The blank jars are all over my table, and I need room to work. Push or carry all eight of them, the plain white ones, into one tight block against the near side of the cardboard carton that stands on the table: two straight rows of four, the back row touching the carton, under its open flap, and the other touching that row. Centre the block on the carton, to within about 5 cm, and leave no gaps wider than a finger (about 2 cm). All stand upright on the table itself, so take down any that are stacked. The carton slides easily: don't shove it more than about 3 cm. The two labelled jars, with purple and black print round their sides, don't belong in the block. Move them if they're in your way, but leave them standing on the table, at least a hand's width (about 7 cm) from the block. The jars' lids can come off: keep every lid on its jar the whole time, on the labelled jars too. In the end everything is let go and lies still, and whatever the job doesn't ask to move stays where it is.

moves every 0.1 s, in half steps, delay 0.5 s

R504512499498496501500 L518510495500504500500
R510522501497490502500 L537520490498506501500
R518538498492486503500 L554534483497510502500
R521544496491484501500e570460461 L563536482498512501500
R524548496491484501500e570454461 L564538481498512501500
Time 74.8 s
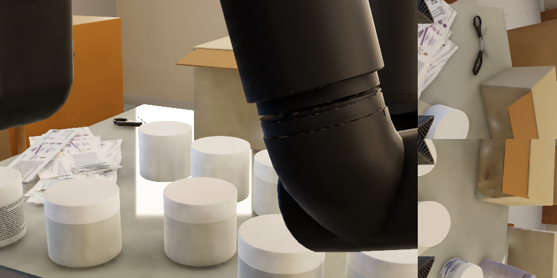C517 R560547457526558577595498469108e532537340 L435548516555558560574500433109e376537410

R517536493493490500500 L543528486498508501500
R516536494493490500500 L543528488498508501500
R513544498491484501500 L552536487499508503500
R524554496488482501500 L563544479497510502500
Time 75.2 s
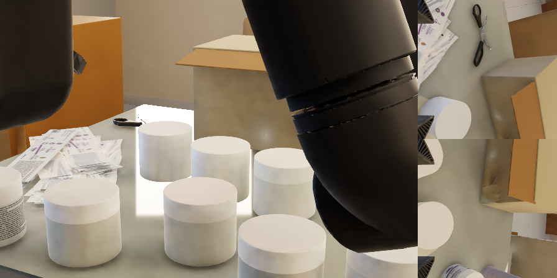C517 R562552458518561577598500478108e538534336 L444553514557559557570500429109e377537410

R518536498493488500500 L547532483497508502500
R518532498494490499500 L541530489498508501500
R513534501496486501500 L542532491500508500500
R518536498493488500500 L542534487498508501500
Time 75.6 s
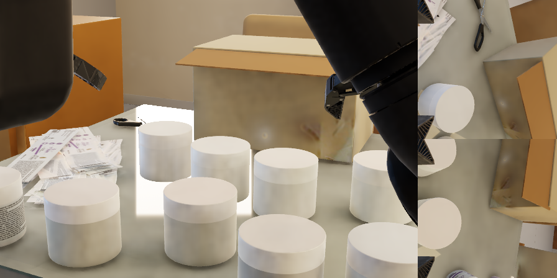C517 R565560457509565575599499488108e547527332 L453560511560560553566501425109e379538410

R514528500494492499500 L535528488498506501500e502498511
R511520502497492499500 L529520493498504501500
R506512501 L514514496
R507510500497498499500 L513510498501504502500
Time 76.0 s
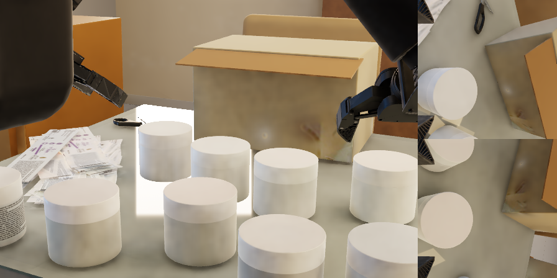C517 R568568457501568573600500498108e553522330 L462567509562562548561500421109e381539411

R506508501497496499500 L513510498
R507508500 L512510497
R507508500500498500500 L512510497
R503508501498496501500 L514510496500502500500
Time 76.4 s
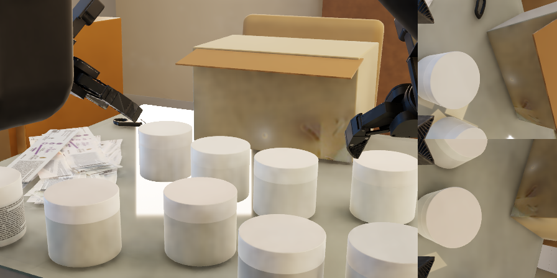C517 R570572457498570571600500504108e557519331 L468571507563563546559499419109e382539412

R504510499 L512510497
R507506503 L511508498500502500500
R503504501 L506504498
L504500499
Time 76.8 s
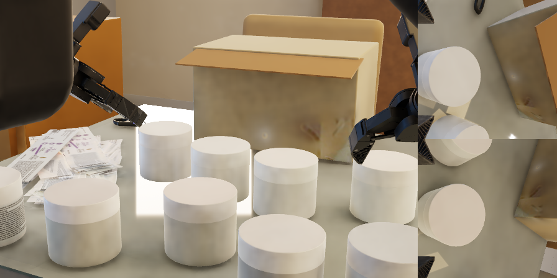C517 R571574457496571570600500506108e558518331 L470573506563563545558500418109e383539413

hold
hold
hold
hold
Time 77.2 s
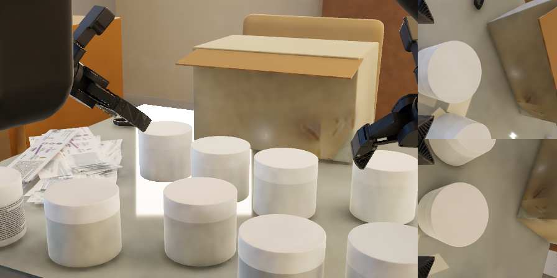C517 R572576457495572569600500507108e558518332 L472575506564563544557500418109e384539413

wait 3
R499512513 L509516506
R499526524 L519530511
R494544538 L530546516
R492552546 L539552522
R491552547 L538554520
R493546543 L535548520
R495544542 L532546522e521494532
R493536536 L528538520e514492532
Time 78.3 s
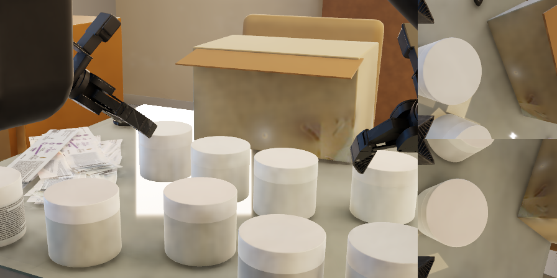C517 R572581461496572570600499507108e557520336 L476580508564563544557500418109e386540414

R493530529 L518532517
R497516517500498500460 L511518509498502501460
R497508507500498500460 L505506504498500501460
R499498506500500500460 L502496503500500500460
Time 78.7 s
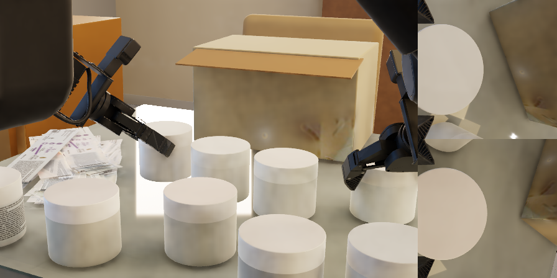C517 R571591469495572570600500507108e555523344 L483590512564562544557500418109e392540418

R499498503500500500460 L500496500502500499460
R499484506500500500460 L500482507502500499460e486492514
R497470509500500500460 L499468513500500500460e484490523
R492450532 L499460542
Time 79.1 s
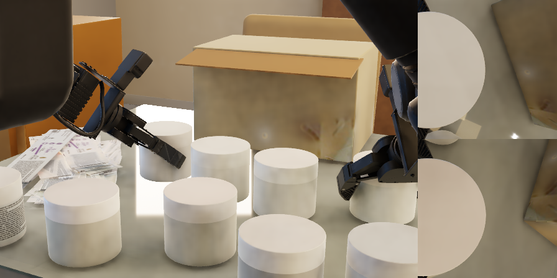C517 R571594473495572569600500508099e553525349 L486594514564563544556500417099e394539422

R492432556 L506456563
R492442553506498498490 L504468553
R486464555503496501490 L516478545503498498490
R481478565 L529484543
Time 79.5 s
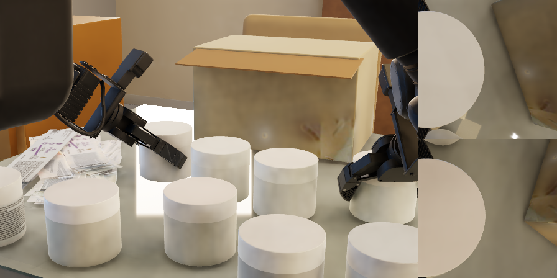C517 R570594472494573568600501508099e554524351 L485594514563565543557499418099e394538424

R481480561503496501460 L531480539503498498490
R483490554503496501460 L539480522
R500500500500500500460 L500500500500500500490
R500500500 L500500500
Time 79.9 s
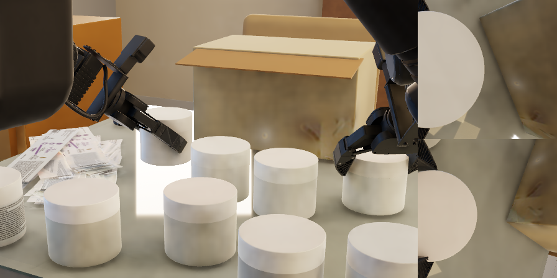C517 R569585483494573568600500508096e554523358 L486590524563565544557500418099e397535431

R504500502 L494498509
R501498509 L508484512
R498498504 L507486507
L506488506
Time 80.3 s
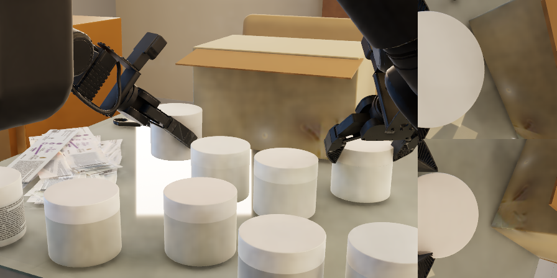C517 R566584489493572569599500510096e553522365 L491589527563564544557499418099e401534434

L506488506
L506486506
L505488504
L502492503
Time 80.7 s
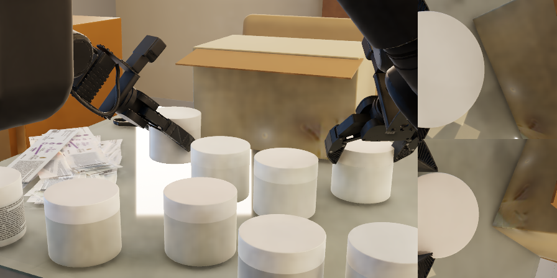C517 R567584489493573569600500509096e553522365 L489591527562565544558500418099e401534434

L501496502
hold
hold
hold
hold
